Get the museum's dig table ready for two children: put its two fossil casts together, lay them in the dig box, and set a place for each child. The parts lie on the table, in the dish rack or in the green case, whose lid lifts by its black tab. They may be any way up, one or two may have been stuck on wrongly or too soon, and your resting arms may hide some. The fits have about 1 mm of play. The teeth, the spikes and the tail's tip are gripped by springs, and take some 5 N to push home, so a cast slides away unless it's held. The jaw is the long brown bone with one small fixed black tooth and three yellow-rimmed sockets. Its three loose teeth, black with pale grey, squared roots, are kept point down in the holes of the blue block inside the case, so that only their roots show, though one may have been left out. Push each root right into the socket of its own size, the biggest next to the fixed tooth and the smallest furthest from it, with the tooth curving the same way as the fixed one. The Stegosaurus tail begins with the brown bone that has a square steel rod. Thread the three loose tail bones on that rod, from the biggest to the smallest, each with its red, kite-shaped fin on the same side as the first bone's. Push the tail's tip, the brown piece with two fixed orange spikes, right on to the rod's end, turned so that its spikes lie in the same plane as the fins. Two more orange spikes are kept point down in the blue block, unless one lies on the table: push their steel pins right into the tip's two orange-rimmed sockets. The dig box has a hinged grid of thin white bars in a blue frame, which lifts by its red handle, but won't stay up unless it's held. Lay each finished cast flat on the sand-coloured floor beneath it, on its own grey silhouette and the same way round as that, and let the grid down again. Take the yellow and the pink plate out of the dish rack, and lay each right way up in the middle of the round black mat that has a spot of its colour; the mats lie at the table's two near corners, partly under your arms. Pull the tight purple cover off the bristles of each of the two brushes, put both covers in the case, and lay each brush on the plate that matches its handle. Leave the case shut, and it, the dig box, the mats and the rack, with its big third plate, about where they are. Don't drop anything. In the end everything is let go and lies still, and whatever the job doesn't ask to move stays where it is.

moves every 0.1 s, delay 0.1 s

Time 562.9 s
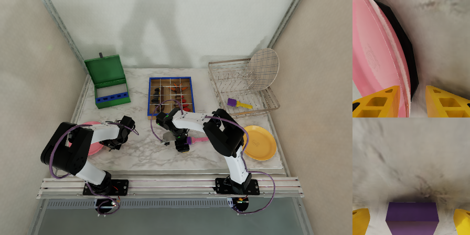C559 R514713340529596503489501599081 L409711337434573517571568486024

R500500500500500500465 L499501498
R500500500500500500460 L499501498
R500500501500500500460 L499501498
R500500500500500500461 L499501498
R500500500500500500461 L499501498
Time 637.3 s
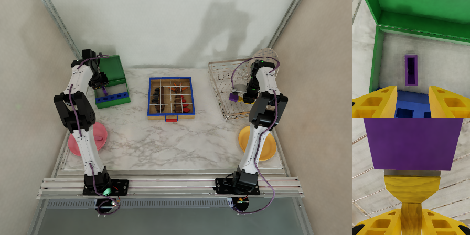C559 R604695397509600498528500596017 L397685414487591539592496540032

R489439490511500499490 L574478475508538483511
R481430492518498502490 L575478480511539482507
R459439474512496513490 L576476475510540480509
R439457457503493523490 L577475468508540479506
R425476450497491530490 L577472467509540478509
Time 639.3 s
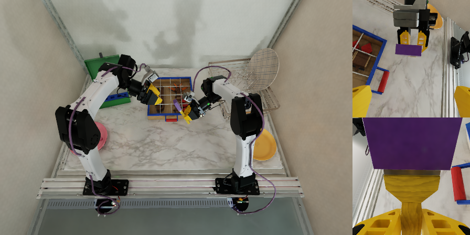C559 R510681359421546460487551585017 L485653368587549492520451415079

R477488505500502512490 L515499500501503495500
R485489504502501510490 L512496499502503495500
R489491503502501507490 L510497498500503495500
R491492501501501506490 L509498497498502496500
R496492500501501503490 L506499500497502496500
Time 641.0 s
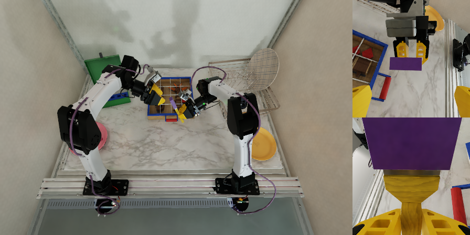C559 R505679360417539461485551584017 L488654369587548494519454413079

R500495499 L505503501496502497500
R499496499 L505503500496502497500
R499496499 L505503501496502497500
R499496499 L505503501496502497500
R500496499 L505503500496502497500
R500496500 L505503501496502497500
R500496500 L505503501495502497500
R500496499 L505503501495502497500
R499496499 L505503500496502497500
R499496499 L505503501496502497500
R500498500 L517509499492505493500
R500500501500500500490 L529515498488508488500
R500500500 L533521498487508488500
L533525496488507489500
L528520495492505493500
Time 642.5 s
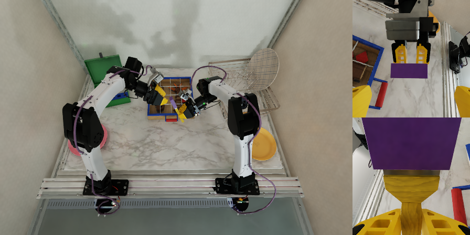C559 R505678360417539461485551584017 L492657369589544489515449415080

L524515498496503496500
L524510499498503496500
L524512498498503496500
L519512498498503497500
L513510499499503497500
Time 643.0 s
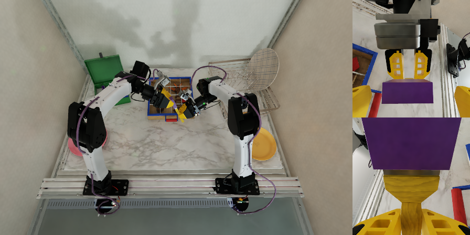C559 R505678360417539461485551584017 L499660368590541487512447416080

L510508500498502498500
L508509499497502498500
L503506502498500500500
L498503505500499501500
L499503504
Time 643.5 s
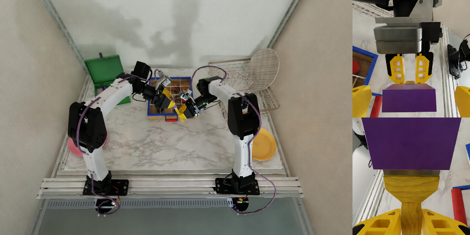C559 R505678360417539461485551584017 L499660369590541488512448415080

L501501502
hold
hold
L502499500
L502499500
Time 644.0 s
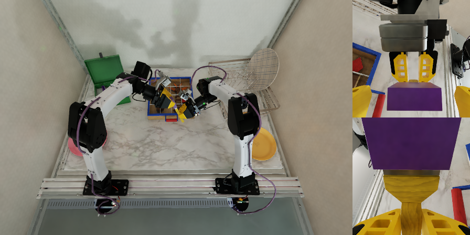C559 R505678360417539461485551584017 L499661370590543489514449415080

L502499500
L502499500
L502499500
L502499500
L502499500
L502499500
hold
L501502500
L501503500
L500504500
L500504500
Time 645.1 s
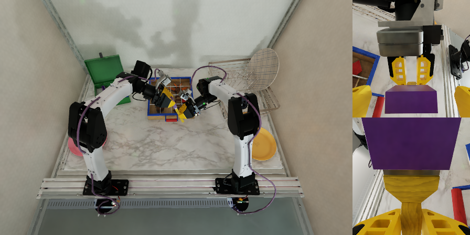C559 R505678360417539461485551584017 L500660370590542489513449415080

L500504500
L500504500499500500466
L500504501499500500466
L501505501499500500460
L500505501499500501460
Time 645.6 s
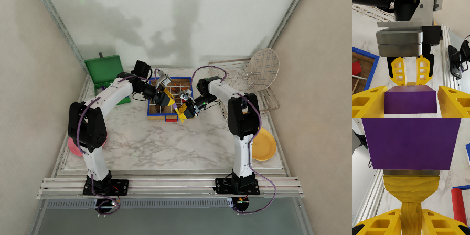C559 R505678360417539461485551585017 L500660370590541489512449415044

L501504500499500501460
L501504500499500501460
L501504501499500501460
L501504501
L501504501
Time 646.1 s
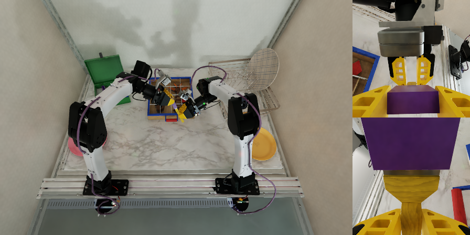C559 R505678360417539461485551585017 L500660370590541489512449415041

L501504500
L501504500
L501504500
L501504500
L501504500
L500504500
L500504501
L500503501
L500503500
L500503500
L500503500
L500501500499501500490
R500500500 L500499500498501501490
R504509497498499495490 L499491504502501498490
R509518493497498491490 L497482507506501496490
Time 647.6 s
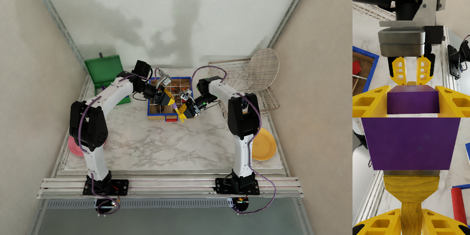C559 R506678360417540461485552584017 L500660370590541487512448416041

R513527490495497486490 L496473510510500493490
R517536486494496482490 L494464513513499491490
R517536486494495482490 L491459515513499491490
R517536486494495482490 L488454518513499491490
R516534486494496483490 L487451518512500492490
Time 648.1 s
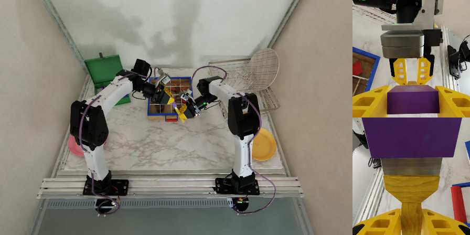C559 R506679360417541461486552584018 L499658372591541488512449415041

R514532487494496485490 L487455515510501493490
R510525489495497489490 L489465511506501495490
R505518490497497494490 L491474506502502497490
R500509494497499500490 L494494497495503501490
R499508494497499501490 L496507495492502503490
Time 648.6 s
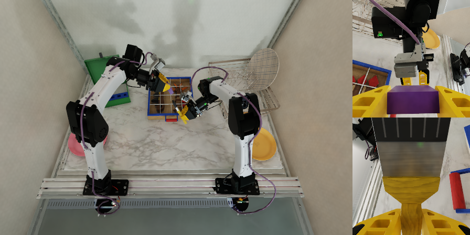C559 R509682360421547460489553584018 L495644378593537493510457410041

R498505495498499503490 L494509494492502503490
R497502496499500504490 L494504495494501503490
R495500497499500506490 L494500497495501502490
R494498498500500507490 L493501497495501503490
R493495500501501508490 L493503497495501503490
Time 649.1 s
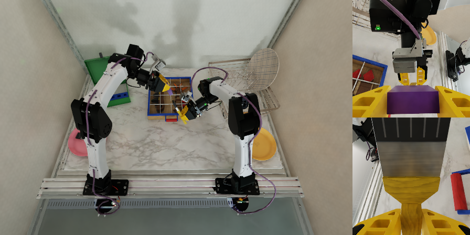C559 R508681359420545460489554584018 L494645378591539489510451413041

R494495501502500508490 L494504497495500503490
R495497500502500506490 L495504496496500503490
R496498500502500505490 L496503496497500502490
R496499500502500504490 L496502498
R497500500503500504490 L496503498
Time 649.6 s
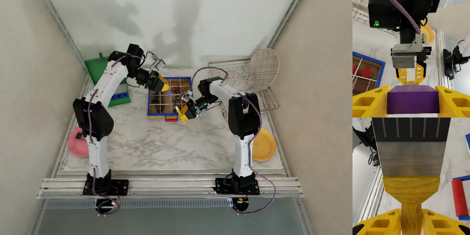C559 R507680360418542461487554583018 L494646378591540487511448415041

R497500500503500504490 L496502499
R497500499502500504490 L496502499
R497499499502500504490 L497502499
R497499499502499503490 L497503499
R497500499502499503490 L497503499
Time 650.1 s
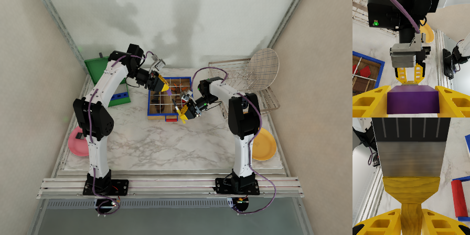C559 R507680360418541461487553584018 L494646378590540486511448415041

R497499499502499503490 L497503499
R497500499502499503490 L497503499
R497499499502499503490 L497503499
R497499499502499503490 L497502499
R523499494501507493490 L475514511501496507490
R549498488499514482490 L453525522503492512490
R571496478495519473490 L435534533505488516490
R583493479494522467490 L429538536506487518490
R584501477492522465490 L433537539510488519490
R583509471487521464490 L437536542513489519490
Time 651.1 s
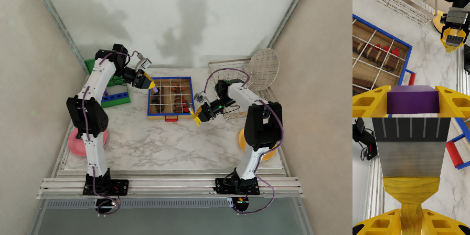C559 R528676354422558476516555582018 L474654389586551501528454416041

R584514469485521463490 L437534543514489519490
R585516468485521463490 L435533544514489519490
R586518466485521463490 L432533546514488520490
R585519465486520463490 L431532548514488520490
R586524471488520463490 L431532548514488520490
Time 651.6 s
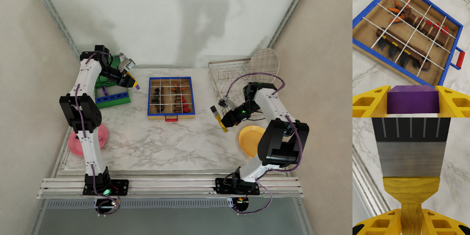C559 R559677347445583489560548564018 L448667403572566520550470419041

R588527477491520463490 L431531548514488520490
R589529478491521464490 L430530548514487520490
R589530479492521463490 L429529549514487521490
R588532480491520464490 L442538539510489518490
R588535480490519464490 L454547530507491515490
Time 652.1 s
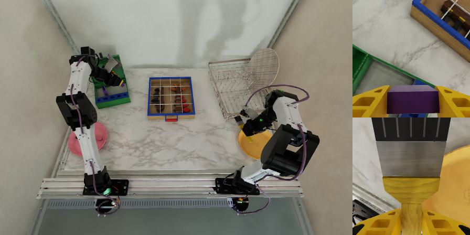C559 R590685338477597489589526537018 L423679419553575538567490426041

R576539484492515469490 L472543518506495511490
R563544487492512473490 L484538513506497508490
R543547493494507481490 L491537510505499506490
R530546498497504486490 L492535511505499505490
R521541501499502489490 L493525511505499505490
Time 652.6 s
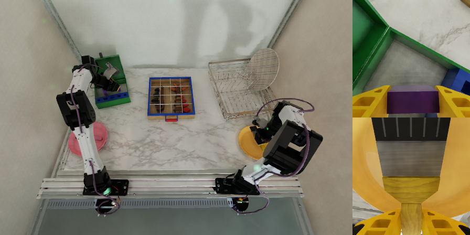C559 R609698332499599483598504519018 L415695422546578542571496430041

R517537501499501491490 L493521509504499505490
R515529501499501492490 L494516507503499504490
R514523500499501493490 L495513505502499504490
R513517499499501493490 L495512504501498503490
R512514498498501493490 L495512502500498503490
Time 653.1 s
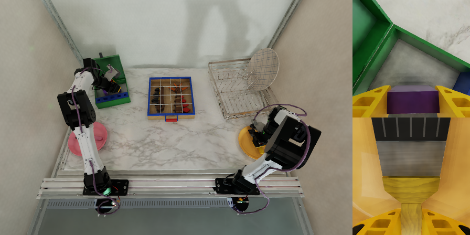C559 R611707333502599484598501519018 L414699424545578544571499430041

R510512496497500494490 L495513502500498503490
R509511494496498495490 L496512502500499503490
R509511493496499495490 L499507501500499501490
R508511493496500495490 L502500501500500500490
R505508494497499498490 L502500501
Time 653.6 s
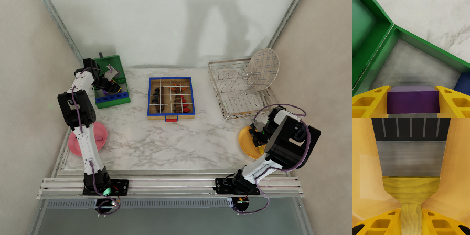C559 R612708333504599485598499519018 L414699424545577544571499430041

R502504495498499500490
R502504495
R503504494
R503504494
R503504494
R503504495
R503504495
R502504495
R502504495
R502504495
R502504495
R502504495
R502504495
R502504495
R501504496
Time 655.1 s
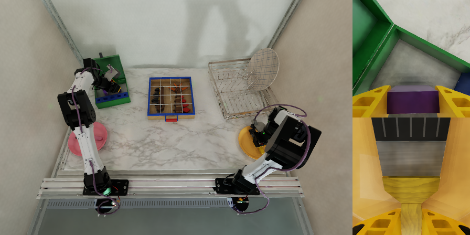C559 R612708333503599485598499519018 L414699424545577544571499430041

R501504497
R501503498
R502503499
R502502499
R502502499
R502502500
R502502500
R502502500
R502502500
R502502500
R502502500
R502501500
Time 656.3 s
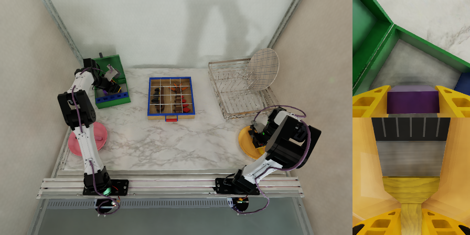C559 R612709332503599484598501519018 L414699424545577544571499430041

R502500500
R502500501
hold
R502500501500500499516 L499500500500500500516
R502500501500500499516 L499500500500500500516
R502500501500500499514 L500500500500500500515
hold
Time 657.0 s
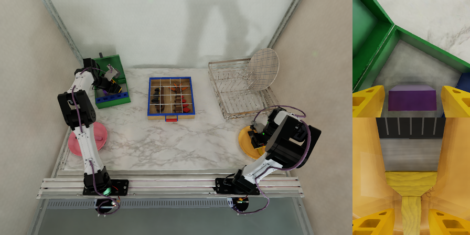C559 R612709332503599483598501520032 L414699424545577545571499430054

hold
hold
R505478500500499496500 L497476496501500500500
R509457500499498494500 L494452493503501500500
R506442500500499496500 L488442495505492501500
